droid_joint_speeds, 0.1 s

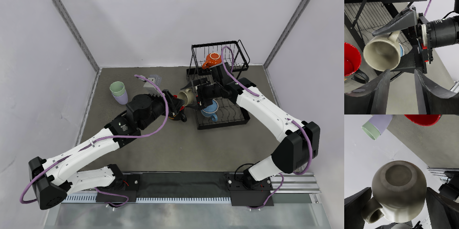R joints 28 90 79 -38 -26 98, 320 -19 248, 32 68 -67, -76 -24 -60, 73. L joints -50 63 54 0 -10 -33, 263 17 307, 76 -63 -17, -47 -71 53, 32. Camera -111 21 859, 49 3 -87, 0 -100 -3

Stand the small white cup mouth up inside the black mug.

[0.00, 0.00, 0.00, 0.00, 0.00, 0.00, 0.37, 0.00, 0.00, 0.00, 0.00, 0.00, 0.00, 0.62]
